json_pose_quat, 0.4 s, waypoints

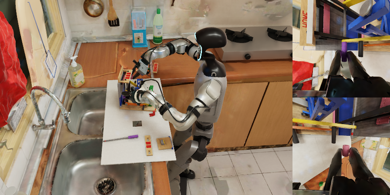R 411 -108 107, 62 26 -74, 76 2 65, 16. L 405 78 116, 77 -47 -43, -50 -3 -87, 12. Camera 143 1033 919, 12 -76 -64, -99 -16 0
{"right": {"position": [0.411, -0.108, 0.107], "rotation": [0.158, 0.617, 0.698, 0.327], "gripper": 0.016}, "left": {"position": [0.405, 0.078, 0.116], "rotation": [0.193, -0.516, 0.670, -0.497], "gripper": 0.012}}

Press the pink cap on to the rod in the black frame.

{"right": {"position": [0.414, -0.102, 0.119], "rotation": [0.168, 0.607, 0.699, 0.339], "gripper": 0.000}, "left": {"gripper": 0.000}}
